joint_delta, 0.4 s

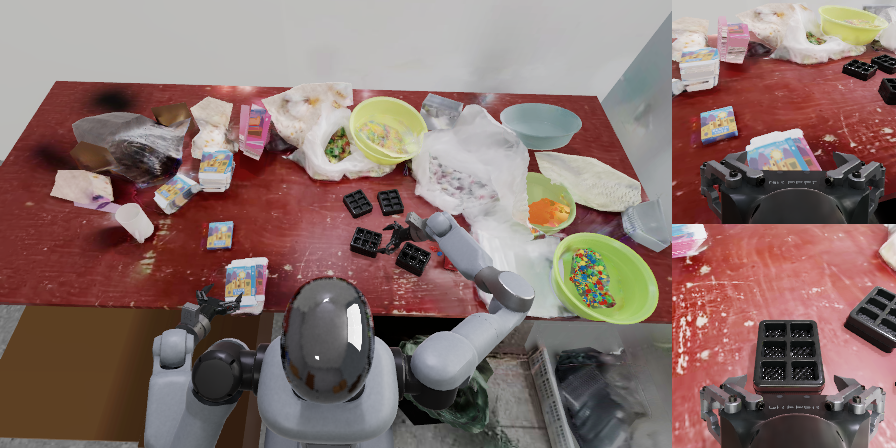R joints -6 45 -52 65 38 -11 -49, 580 -173 68, 21 63 -74, 95 -31 0, 102. L joints 128 -72 -75 -137 -28 30 30, 309 346 201, 81 -20 -56, -25 -97 -3, 102. Camera -142 -9 1359, 52 1 -85, 3 -100 1

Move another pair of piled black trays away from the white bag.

R483562493447494512523501
